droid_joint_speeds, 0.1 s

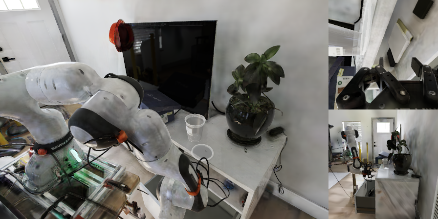R joints -86 80 10 -93 86 113 86, 339 -428 443, 96 9 -27, -24 -23 -94, 59. Camera -203 -629 1168, 73 45 -52, 48 -88 -9

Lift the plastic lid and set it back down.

[-0.31, -0.05, 0.02, 0.08, -0.09, -0.54, 0.46, 0.34]
